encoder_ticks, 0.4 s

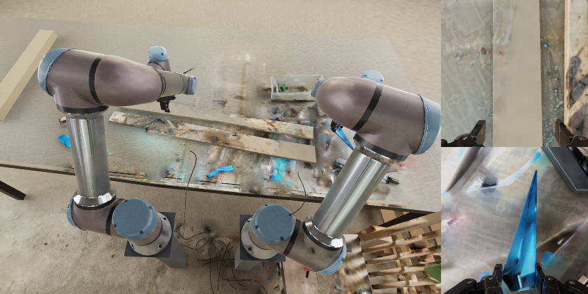R joints -116 -124 -95 -51 90 -57, 518 -604 50, 0 0 -100, -53 85 0, 45. L joints 80 -58 101 -132 -91 -90, 628 221 44, 0 0 -100, -99 17 0, 87. Camera -189 -41 976, 53 0 -85, 3 -100 2
733,634,965,1466,3068,1397,45,2953,1387,3192,543,1018,1019,87

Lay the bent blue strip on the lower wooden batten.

847,698,863,1506,3068,1362,4,2953,1387,3192,543,1018,1019,88
